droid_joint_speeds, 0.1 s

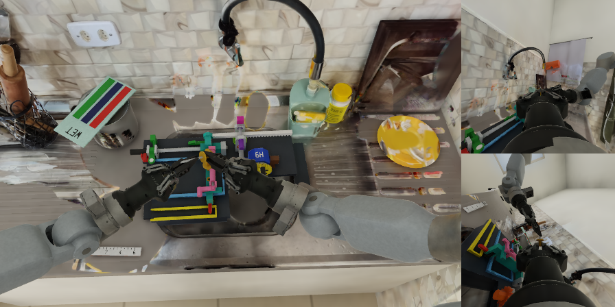R joints -136 -46 60 107 14 23 48, 523 -20 220, 50 86 11, 32 -30 90, 11. L joints -29 -29 99 -113 -89 -35 8, 509 7 235, 53 -84 10, -85 -52 13, 5. Camera 126 -62 952, 48 -2 -88, -4 -100 0

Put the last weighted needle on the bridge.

[0.01, 0.01, -0.01, 0.02, -0.01, -0.02, 0.00, 1.00, 0.00, 0.00, 0.00, -0.01, 0.00, 0.00, 0.00, 1.00]
